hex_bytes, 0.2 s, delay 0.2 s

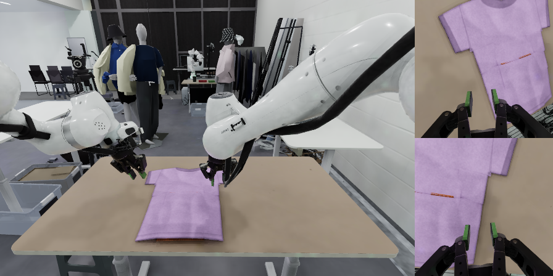R 38 459 639, -1 99 17, 98 -3 21, 36. L -269 442 655, 29 94 18, 94 -25 -22, 36. Camera 563, 0 40 92, 100 1 0

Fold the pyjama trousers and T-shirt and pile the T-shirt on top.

8D781A8927DF7FD87D9128E579D8807F98027648F9
